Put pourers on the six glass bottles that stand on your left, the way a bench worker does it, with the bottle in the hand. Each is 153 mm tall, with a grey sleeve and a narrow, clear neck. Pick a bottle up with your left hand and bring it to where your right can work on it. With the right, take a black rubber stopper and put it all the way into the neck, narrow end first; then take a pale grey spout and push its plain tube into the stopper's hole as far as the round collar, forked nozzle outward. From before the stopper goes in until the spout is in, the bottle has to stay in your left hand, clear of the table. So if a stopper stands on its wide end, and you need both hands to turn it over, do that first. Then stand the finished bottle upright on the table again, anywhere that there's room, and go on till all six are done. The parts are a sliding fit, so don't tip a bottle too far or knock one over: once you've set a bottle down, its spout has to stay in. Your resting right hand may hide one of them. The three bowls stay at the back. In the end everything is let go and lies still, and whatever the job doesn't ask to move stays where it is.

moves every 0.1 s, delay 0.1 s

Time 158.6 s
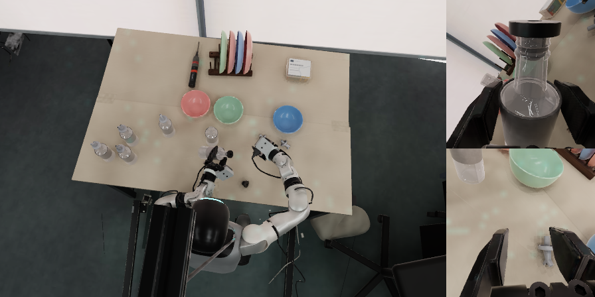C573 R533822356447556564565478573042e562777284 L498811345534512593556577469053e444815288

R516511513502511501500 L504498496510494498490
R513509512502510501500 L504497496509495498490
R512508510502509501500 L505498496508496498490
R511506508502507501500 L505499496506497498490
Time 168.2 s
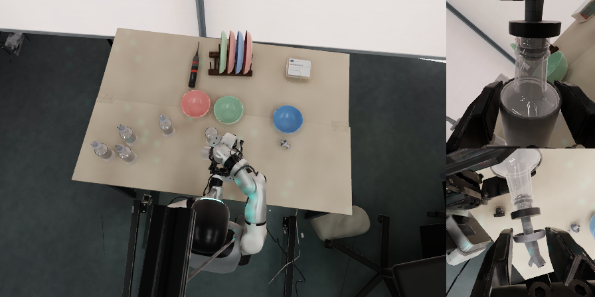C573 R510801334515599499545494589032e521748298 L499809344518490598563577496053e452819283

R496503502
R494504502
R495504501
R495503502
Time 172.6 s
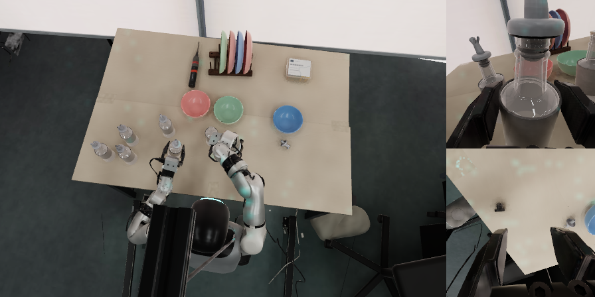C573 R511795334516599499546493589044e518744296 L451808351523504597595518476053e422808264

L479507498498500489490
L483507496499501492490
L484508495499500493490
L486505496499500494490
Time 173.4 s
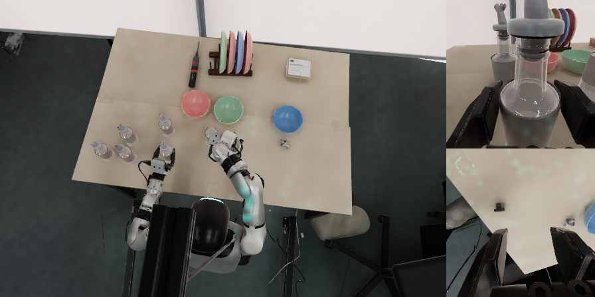C573 R510794334516599500546493589044e518744295 L442815349524505597597501476053e423808259

L496506498500500499490
L496506499
L497505499
L497503499
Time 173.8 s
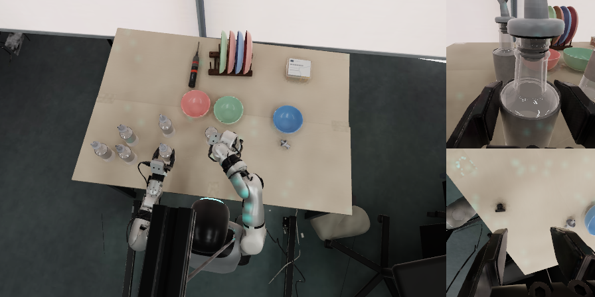C573 R511794334515599500546493589044e517743295 L442817349524505597597500476053e423809259

L498502499
L498502499
L498502499
L498502500
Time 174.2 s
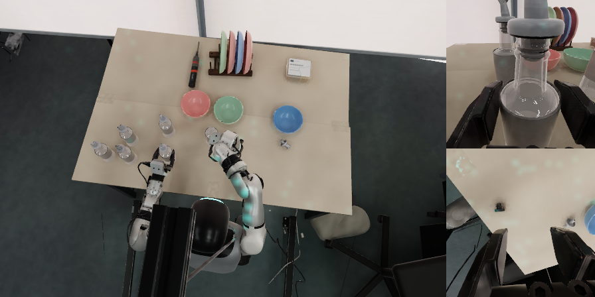C573 R511795334516599500546493589044e517743295 L442817349524504597597500476053e424809259

L498502500
L498502500
L498501499
L498501499
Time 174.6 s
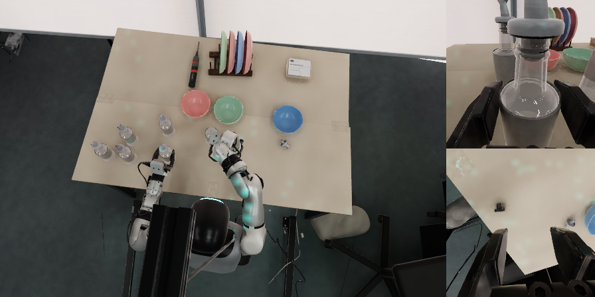C573 R511795334516599500546493589044e517743295 L442817349525503597597500475053e424809259

L498501500
hold
hold
R501503498501500503500 L499501500499500500526
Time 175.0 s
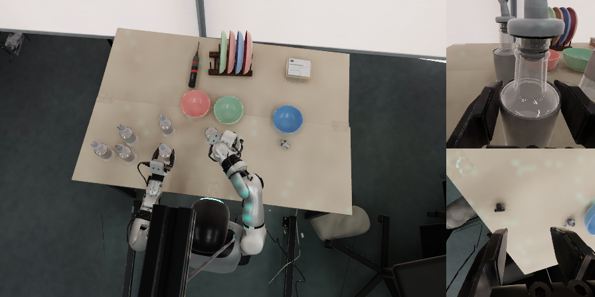C573 R511795334516599500546493589044e518743295 L441817349525504597597500475053e424809259

R502506497502500505500 L500501500500500500526
R502513491503500511500 L498500493500500500518
R503518489504499515500 L497499487
R503522485505498518500 L495497475
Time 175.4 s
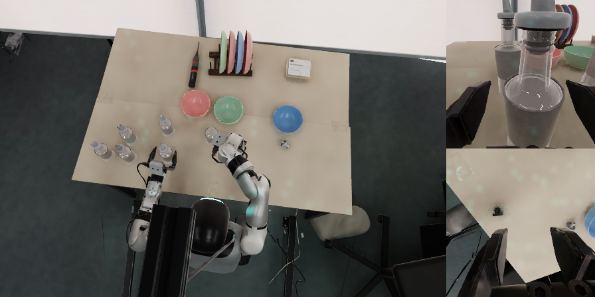C573 R513797334507600505548492588044e525742294 L440819347524506597597500476078e423808257

R500523483506497519500 L495492468
R495515487504496513500 L498491477503501499500
R493514488505495514500 L505492477504503499500
R496517488507496517500 L510497470503505499500
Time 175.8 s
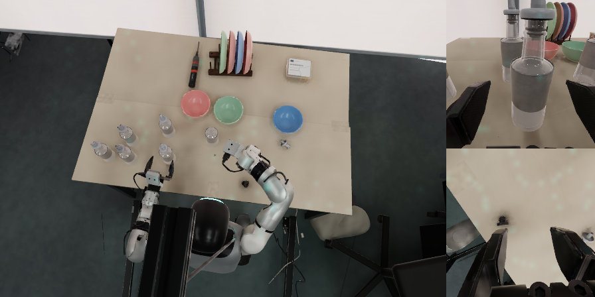C573 R516803330488599512550496587044e543745291 L438819338524506597597500476078e423805248

R497513489505497514500 L509499476502505500500
R493512489506495514500 L521498485503508500500
R495513490507496516500 L533502487502511500500
R497511491506497514500 L530503488501509499500
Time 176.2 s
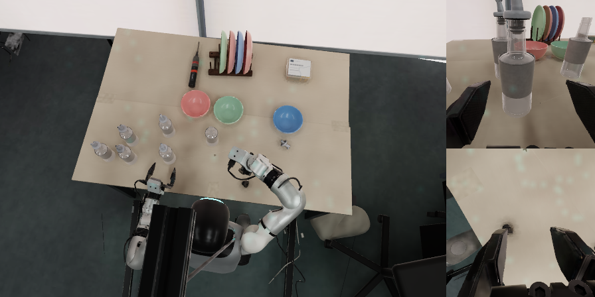C573 R518809326472594517550499586044e553749286 L442819330530504595595500470078e424803243

R495510492507495513500 L533500496501510499500
R497512492508495514500 L538498502500511499500
R499511492507496513500 L536499504500511500500
R497509492507496513500 L535498507499511500500
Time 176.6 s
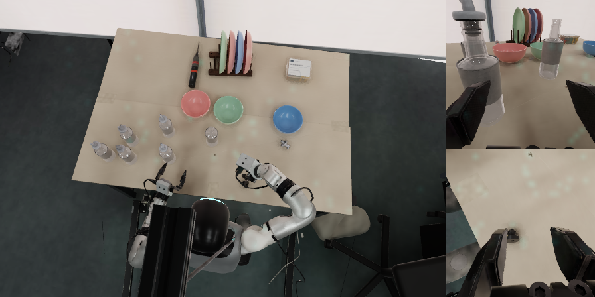C573 R520815323456587524550502586044e562755279 L454819330541503591591500459078e425806245

R497510491508496515500 L536496513499511500500
R498511491507496514500 L534496513499510500500
R497509491508495514500 L533498515499510500500
R498510491509496515500 L533498519499511500500
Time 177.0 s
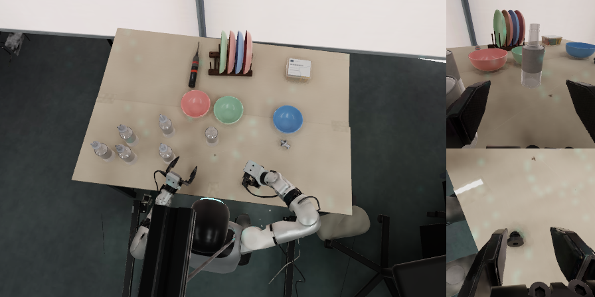C573 R522820320443577529550504587044e566760272 L465816335552502585585501448078e426809253

R499508492508497514500 L529499518498511500500
R498508492509496516500 L525505520497510500500
R499508492509497516500 L522506522497509500500
R500507493508497515500 L519506522498508499500
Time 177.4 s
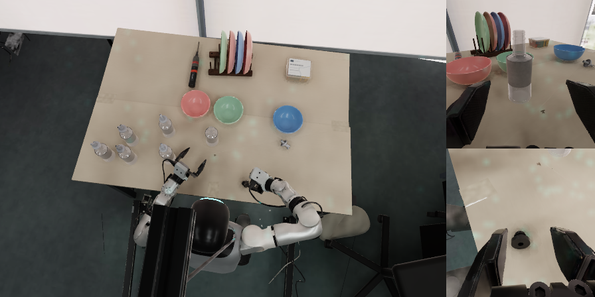C573 R523825317431564534548506588044e568765269 L475814344562501578578502438078e427813264

R498503495507497513500 L513508518498506500500
R499503495506498511500e502517498 L509507516498503499500
R499503495505498510500e502516497 L506505515
R497499498506498508500 L506503512
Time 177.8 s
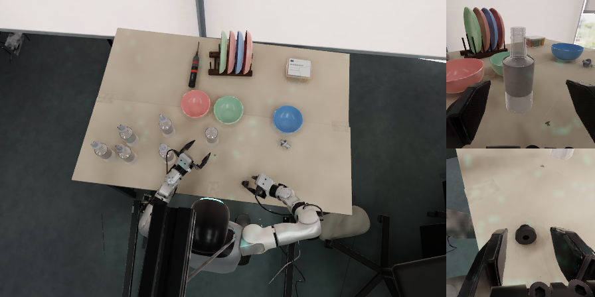C573 R525829314423552536547508588044e569771269 L479816351566503575575501434078e430814273

R496496501506498507500 L505502510500502500500
R497497499504499506500 L505500506
R497498498503499505500 L504499506
R498499497502499505500 L504498507501500499500
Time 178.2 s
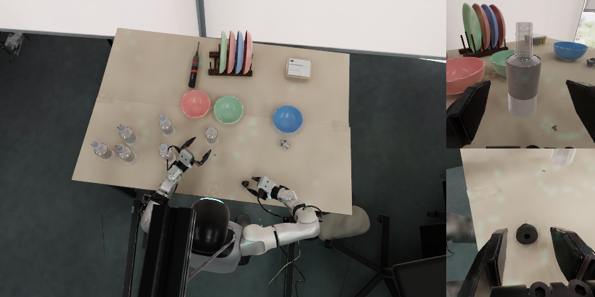C573 R525830314419546537545506589044e569775269 L479818354567504574574501433078e432814276

R497500497502499506500 L505498508
R498500498502500506500 L505498507
R498497500502501505500 L504498504
R497496500501501503500 L504497502
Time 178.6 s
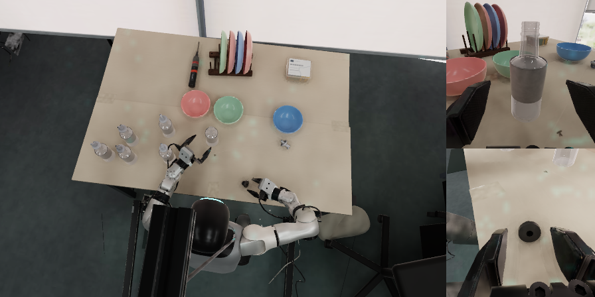C573 R526831313417542537544506590044e569777269 L479818357566504575575500434078e433815278

R497496500 L504497500
R497497499 L505496500
R497497499 L505496500
R498497499 L505496500
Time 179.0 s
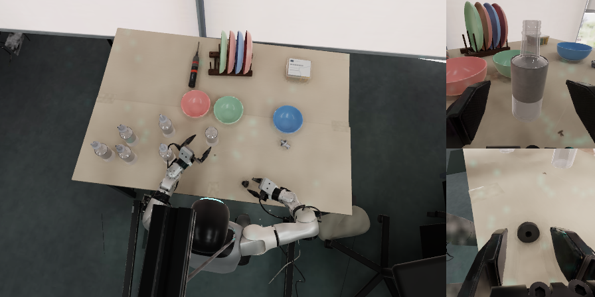C573 R526831313417541538544506590044e569777269 L479818357566504575575500434078e433815278

R499498500 L503497500
L502498500
L501498500
hold
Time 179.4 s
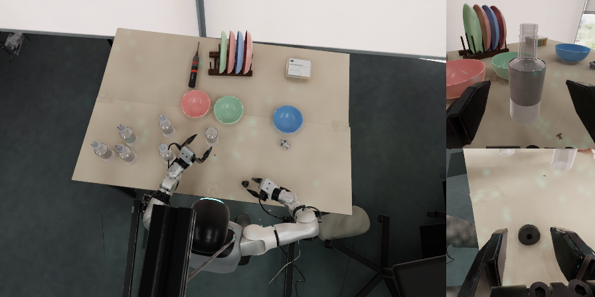C573 R525830313417540538544506589044e569777269 L480818357567503574574500433078e434815278

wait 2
R499503500501499501500 L502500502
R498505501502498501500 L503500504
R496508503505497501500 L508501509
R496511504507497501500 L511503513
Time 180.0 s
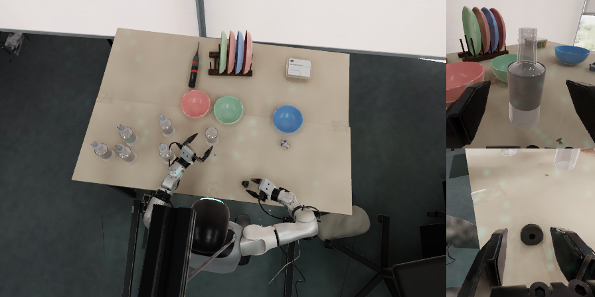C573 R524832313416539538543506590044e568779270 L481817358567502574574501433078e435815280

R495512503506497501500 L513504516499499501489
R496509503505497500500 L512506515498499501489
R497507503504497500500 L510506513498499501494
R498505501503498500500 L507505509
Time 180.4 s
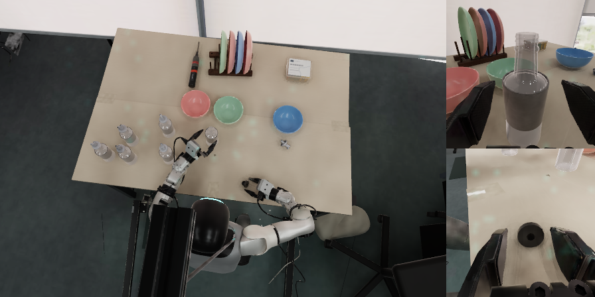C573 R523835314414535538541502591044e567785272 L486816363567501574574501433068e439815285

R498504501 L505505507
R498503501 L505503507
R497504500 L506502507
R498504500 L506501507
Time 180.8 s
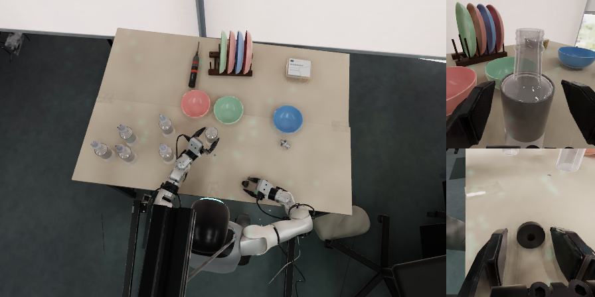C573 R522837314414534538540501591044e566787273 L488817366567503574574500433068e441814287

R498504500 L505501506
R497504500 L505501505500500500495
R497504500 L505501505500500500495
R498502500500498499472 L503501503500500500476
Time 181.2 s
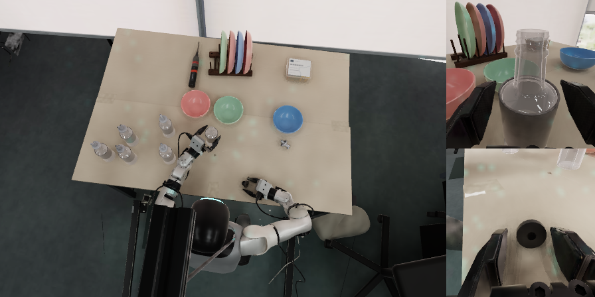C573 R521838315414534538541501591044e565788273 L490818368566503575575500434065e443814289

R499501499500498499472 L502500502500500501479
R499501499500499499485 L501500500500500501489
R500501499501499499490 L502500500500501501490
R500501499501499499490 L502500500500501500490
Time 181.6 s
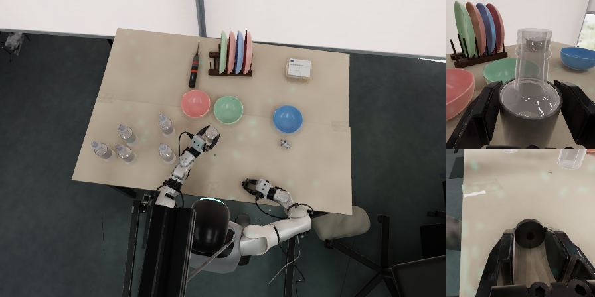C573 R521839315414534538540501591028e565788273 L490818369566503575575500434053e444814290

R500501499500499500490 L501500500500500500490
hold
hold
hold
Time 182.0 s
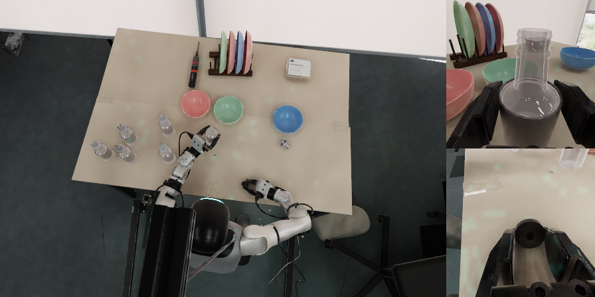C573 R521839315414535537539500592028e565788273 L491818369567503575575500433053e444814290

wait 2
R500495500 L501496499
R500490500 L501492499500501501490
R498476500500499497490 L502487496501502503490
R496466499501497494490 L502483495503502505490
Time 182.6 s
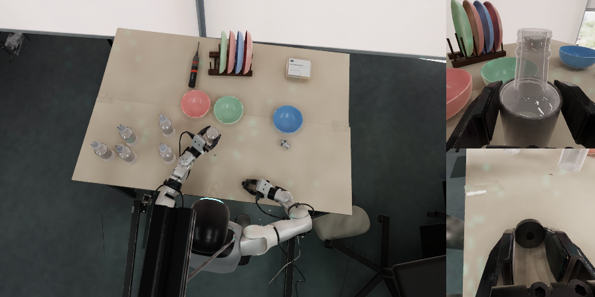C573 R522836315414535537540500592028e566786273 L491818368567505574574501433053e443814290

R495475496500497495490 L502484496503502503490
R491477497499496494490 L504489494503503504490
R490472502500495492490 L504492492503503507490
R490465504501494490490 L505491491504504508490
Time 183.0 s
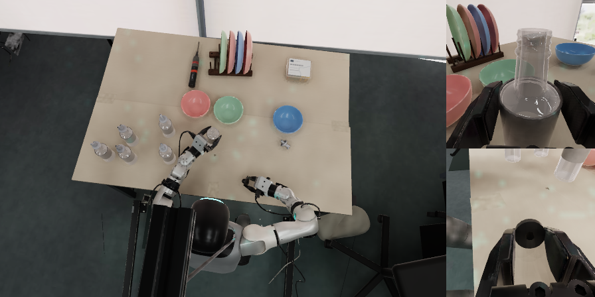C573 R521825316416541536537496593028e568775271 L492814366569509572572507431053e441813290

R488468506499493489490 L505493490504504509490
R488468511500493488490 L505494490504504509490
R488467514500494488490 L505494490504504510490
R493478510499498493490 L503494494503502506490
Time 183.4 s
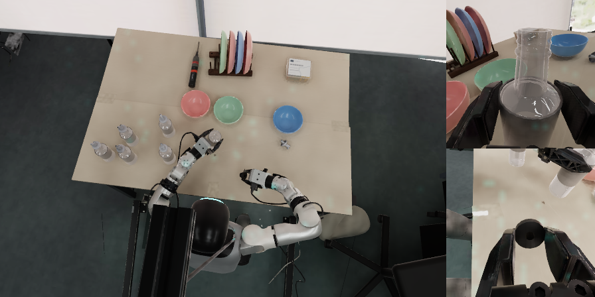C573 R517813319420552529527489595028e568766269 L494814362572515568566517427053e438811290

R493478513499498492490 L503494494503502506490
R493474518500496491490 L503492493504503507490
R491466524502495489490 L504492491505504509490
R496477517501498493490 L503492495504502506490
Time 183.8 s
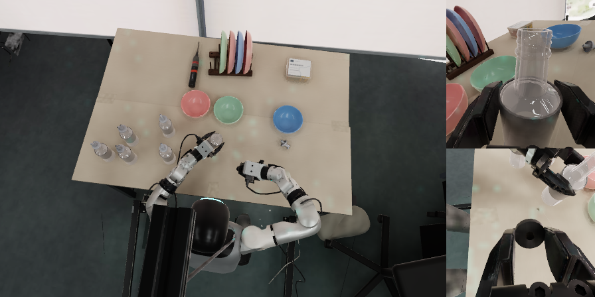C573 R514805324424561524520486597028e566761273 L496814359573521566561524425053e436810291

R495478520501498493490 L504493494504502506490
R494477523502497493490e490497520 L503493494504503507490
R493474527503497492490e487495522 L503492493505503508490
R498478522504499494490 L502492495504502506490
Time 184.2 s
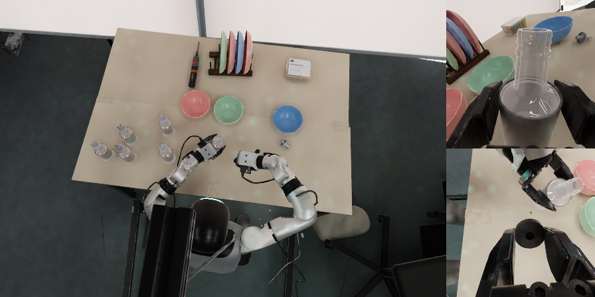C573 R511798330429568520514486598028e563759279 L498813356573526563555532423053e435809291

R497482520504500495490 L503493494504503507490
R496486518503499496490 L503493494504503508490
R495487517503499496490 L504493493504503508490
R497488513503500497490 L502494495504502506490
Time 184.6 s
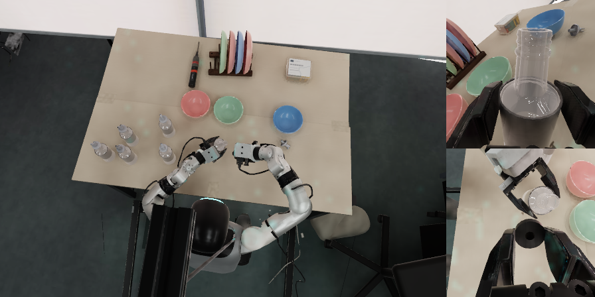C573 R509795336433572519511484598028e559758284 L499813353573532560548539421053e434807293

R497492509503500499490 L501494497504502506490
R496495507503500500490 L501494497504502506490
R496497506503500500490 L502493496504502506490
R496497505503500500490 L502494496503501505490
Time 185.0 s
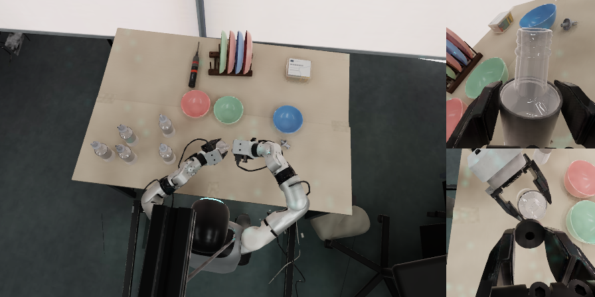C573 R509795338435574518510484598028e557757287 L501812350573537558541545421053e434805294

R496497505503500500490 L501494498503501505490
R496497505503500500490 L500494498503501505490
R497496504503500500490 L499494500503500503490
R498495504503500501490 L498494502
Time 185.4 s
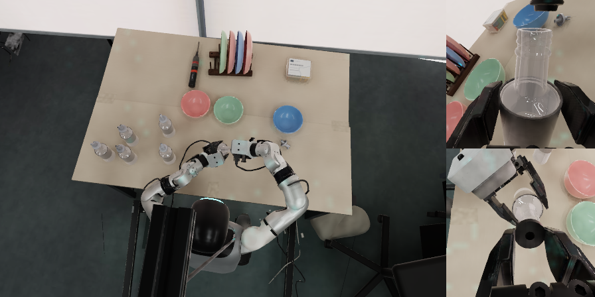C573 R508796338435574519510484598028e556758287 L502812348572541556536548420053e434804296

R498494503 L498494504
R498494503 L498493505503499499490
R498493503 L498493505503499499490
R498493503 L498493505503499499490
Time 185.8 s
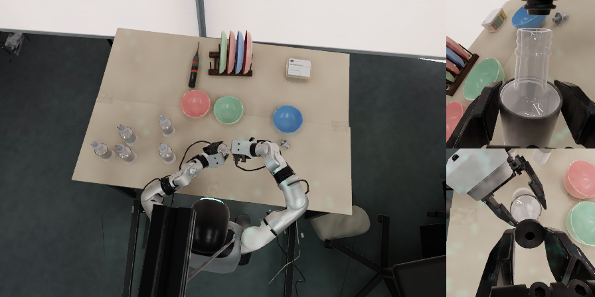C573 R507796339435573519510483598028e556758288 L502812348571541556535549420053e434804296

R499494503 L498494504
R500496502 L498496503
R500497502 L499498502
R500498501 L500499501
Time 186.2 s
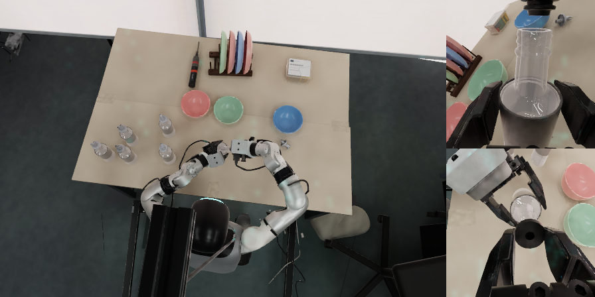C573 R507795339434573520510482598028e556758287 L502811349571540558536550421053e434804296

L500500501
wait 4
R499501500
R498501500500500502490
R498501500
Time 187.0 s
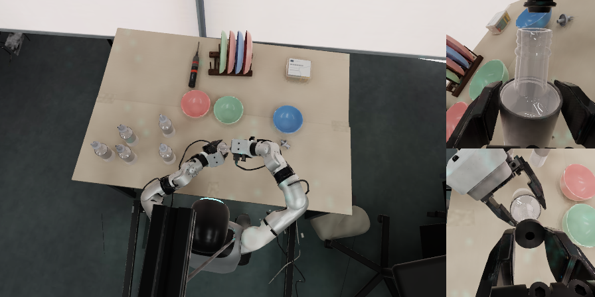C573 R507794339434573521510481598028e556758287 L502811349571540558536550421053e434804296

hold
R499502500
R498504500
R497505500
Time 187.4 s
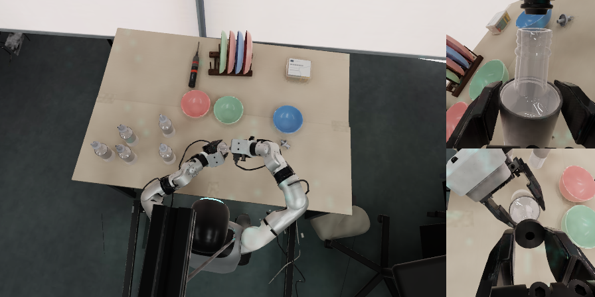C573 R507795340434572521510481598028e556758288 L502811349571540558536550421053e434804296

R496504500
R495505500
R495507501
R495507501
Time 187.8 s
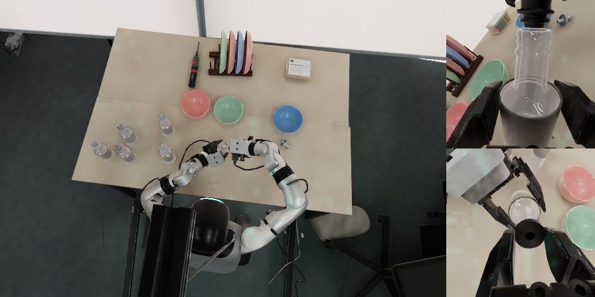C573 R506796340434572521510480598028e556758288 L502811349571540558536550421053e434804296

R496507501
R496507501
R495507501
R495508501
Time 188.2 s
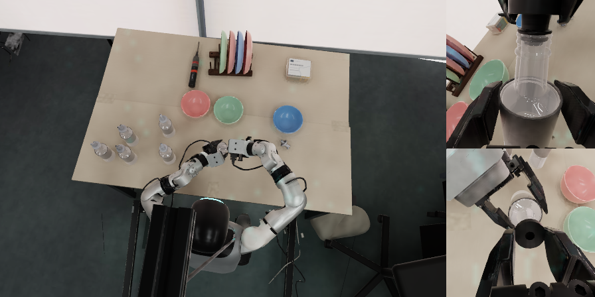C573 R504798341434572521511481598028e555759289 L502811349571540558536550422053e434804296

R494508501
R495507500
R497505500
R498504499
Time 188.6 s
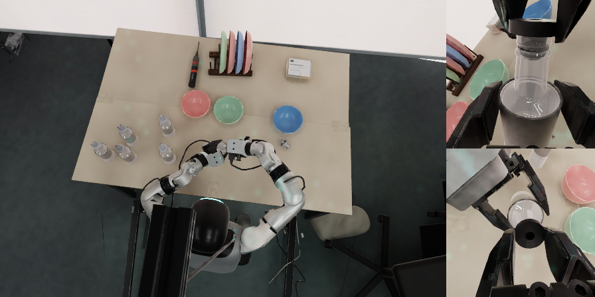C573 R503799341434572522511481598028e555760290 L501811349571540558536550422053e434804296

R498503499
R498503499
R498503499
R498503499
R498503499
R499502499
R500502499 L501499499
Re504515501 L501499499
Re505529503 L501498499
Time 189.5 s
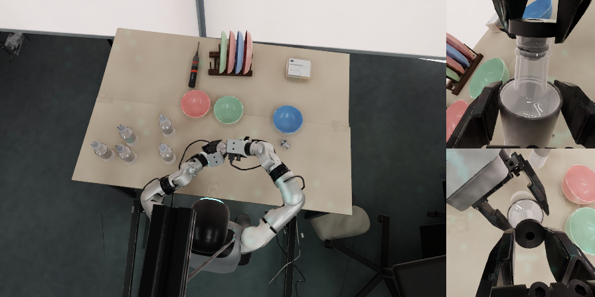C573 R503800341433571521511481598028e555762291 L501812349570541558536550421053e433804296

R501497501e503538504 L501496500
R501493503503500498490e498537505 L502493501
R502493503503501498490e493537505 L502493501
R503493502e491531505 L502493501
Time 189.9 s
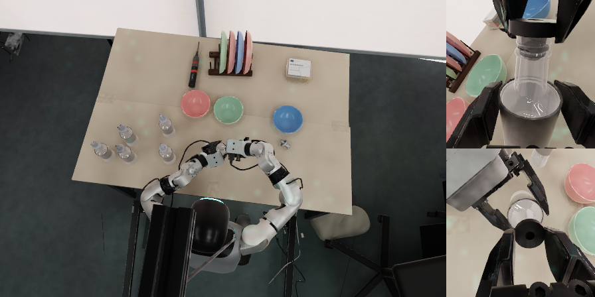C573 R502801341433571520511482598028e555774292 L501813349570543558536549421053e433804296

R503494501 L502494500
R502495501 L503494500
R501498500 L503496499
L502498499
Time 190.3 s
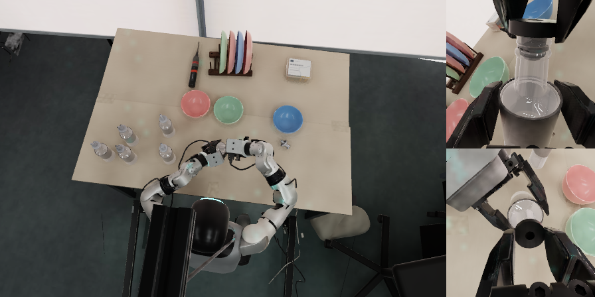C573 R502800342433571522511481598028e553781293 L501812349570541559536550422053e433803296

L501499499
hold
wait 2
R500501499500499499516
R499501499500499499516
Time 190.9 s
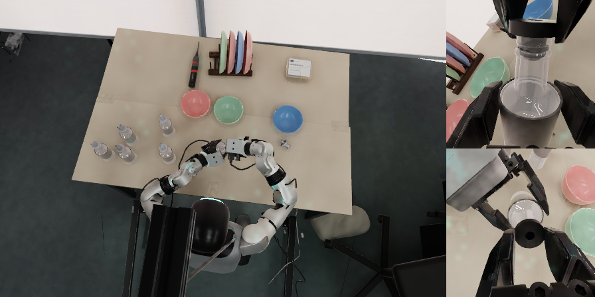C573 R502800342433571521511481598030e553781293 L501811349571540558536550422053e433803296

R500501499500500499510 L499502501
R502498500 L489515506496495505490
R502498500 L491513505496496504490
R502498501 L494509503498497502490
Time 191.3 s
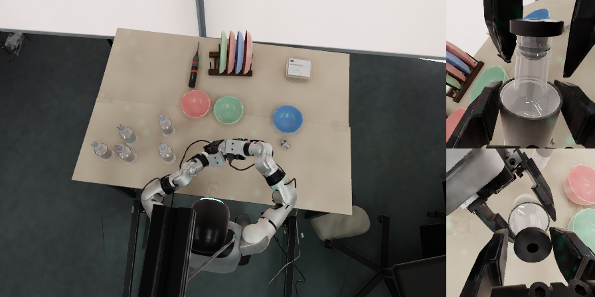C573 R502801341433572520510482598042e553781293 L503809348573537557535551422053e434803296

R505494499 L497506501
R508489498 L498503500
R516484496501501501500
R522481495500502501500
